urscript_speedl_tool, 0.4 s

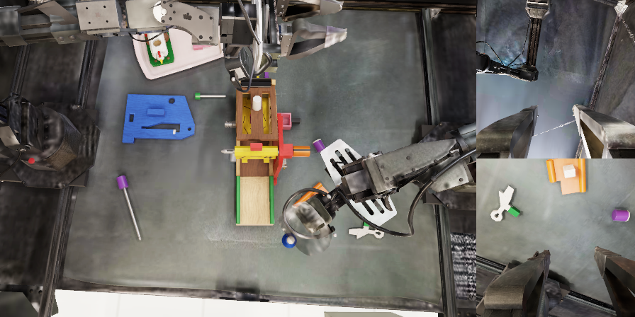R 205 696 128, 10 99 12, -56 -5 83, 41. L 128 439 302, 99 11 3, -5 20 98, 43. Camera 863, 0 97 25, 100 0 0

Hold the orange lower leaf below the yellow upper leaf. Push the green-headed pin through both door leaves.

speedl(in_tool([0.070, 0.006, 0.069, 0.01, -0.12, -0.09]), a=5) # right
rq_move(88) # right
speedl(in_tool([0.092, 0.063, -0.015, -0.08, 0.23, 0.13]), a=5) # left
rq_move(83) # left
